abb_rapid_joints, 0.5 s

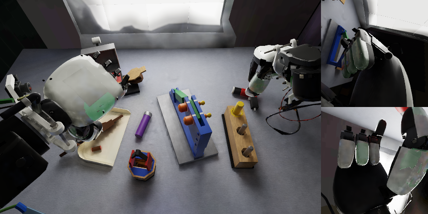R joints -32 -70 80 96 39 -131, 544 -229 52, 23 63 -74, -94 34 1, 36, tips 47 102 70, 48 41 73, 23 73 8, 36 71 -7, 49 71 -22. L joints 43 -36 29 -23 -43 110, 391 151 175, 24 -27 -93, 73 -59 35, 55, tips 25 -113 78, 26 -31 82, 18 -73 13, 35 -70 1, 50 -70 -13. Camera 166 30 500, 57 2 -82, -2 -100 -4
T_ROB_R: MoveAbsJ [-31.5,-70.1,79.7,95.8,39.2,-130.9], vmax, fine, tool0;
T_ROB_R: g_MoveTo 35.8;
T_ROB_R: Set_thumb [47.1,102.1,70.2];
T_ROB_R: Set_index [48.0,41.3,73.4];
T_ROB_R: Set_middle [23.2,72.7,8.4];
T_ROB_R: Set_ring [36.3,71.4,-7.3];
T_ROB_R: Set_little [49.0,71.2,-21.7];
T_ROB_L: MoveAbsJ [42.8,-35.9,29.2,-22.8,-42.7,110.2], vmax, fine, tool0;
T_ROB_L: g_MoveTo 55.4;
T_ROB_L: Set_thumb [25.1,-113.5,77.7];
T_ROB_L: Set_index [26.3,-31.4,81.8];
T_ROB_L: Set_middle [17.8,-73.2,12.6];
T_ROB_L: Set_ring [34.7,-70.1,1.2];
T_ROB_L: Set_little [50.4,-70.4,-13.2];

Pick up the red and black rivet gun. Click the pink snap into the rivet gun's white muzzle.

T_ROB_R: g_MoveTo 41.5;
T_ROB_R: Set_thumb [47.1,101.9,70.2];
T_ROB_R: Set_index [48.0,41.5,73.4];
T_ROB_L: MoveAbsJ [39.7,-41.4,36.5,-46.2,-45.3,120.8], vmax, fine, tool0;
T_ROB_L: g_MoveTo 61.6;
T_ROB_L: Set_thumb [25.3,-112.9,77.6];
T_ROB_L: Set_index [26.4,-32.0,81.7];
